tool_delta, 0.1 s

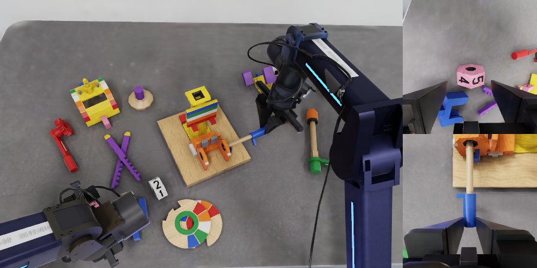R 173 634 394, -18 96 -23, -43 13 89, 17. L -208 638 170, -28 86 42, -43 -50 75, 61. Camera 700, 2 86 51, 100 -2 0

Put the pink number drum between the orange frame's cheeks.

R500500500500500500483 L499501507500500499501
